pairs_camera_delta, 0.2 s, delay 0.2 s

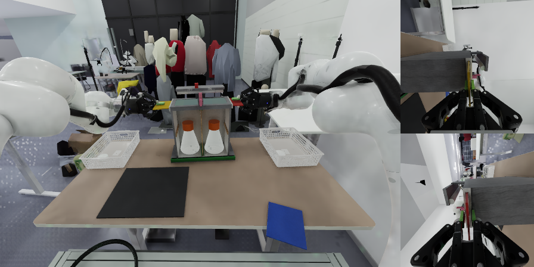R 165 -154 815, -100 3 2, 4 87 49, 17. L -185 -137 817, 100 -5 0, -4 -88 -48, 5. Camera 547, -4 -88 -47

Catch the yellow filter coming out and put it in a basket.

R: position x=+42 y=-2 z=-1 rotation rx=-0.1 ry=-0.2 rz=-0.1 grip=+1 | L: position x=+0 y=+0 z=+0 grip=-5
